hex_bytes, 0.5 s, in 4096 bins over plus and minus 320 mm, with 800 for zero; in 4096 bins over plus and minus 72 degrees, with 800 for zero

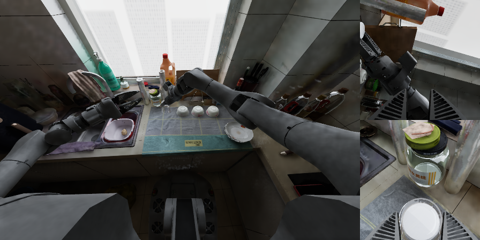R -117 548 623, -44 79 43, 72 2 70, 66. L -217 331 443, 76 -5 64, -20 -96 17, 33. Base. Head 0 50. Camera 650, 0 77 64, 100 0 0

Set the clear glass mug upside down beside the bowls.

8048158097E07FB7F0C7C800800800800800800B73800800800800800
